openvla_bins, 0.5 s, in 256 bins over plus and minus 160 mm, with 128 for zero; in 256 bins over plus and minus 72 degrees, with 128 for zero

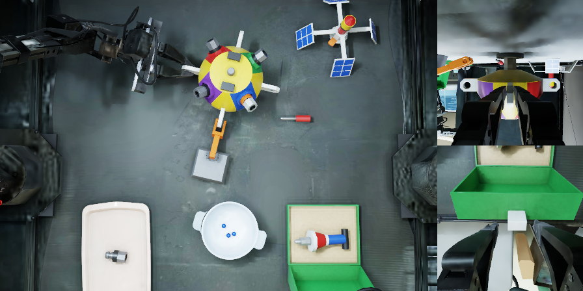R 227 330 728, 0 -19 98, 100 -4 -1, 40. L -64 -163 860, 93 24 26, 23 -97 7, 8. Camera 907, -1 -8 -100

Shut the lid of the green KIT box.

128 128 128 128 129 129 129 128 128 128 128 128 128 0
